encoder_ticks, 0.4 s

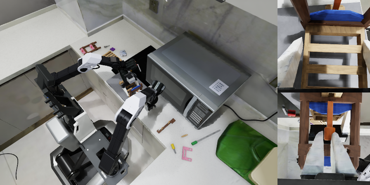R joints 13 127 -85 28 45 121, 392 -111 118, 9 75 -66, -99 14 2, 14. L joints -33 155 -127 35 -48 52, 399 -51 56, -12 -76 -64, -99 15 0, 84. Camera 37 -514 989, 35 39 -85, 74 -67 0
2199,3490,1076,2364,2560,3427,14,1676,3806,600,2447,1504,2645,84

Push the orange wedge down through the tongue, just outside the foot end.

2202,3489,1082,2362,2561,3429,0,1676,3806,600,2447,1504,2645,42
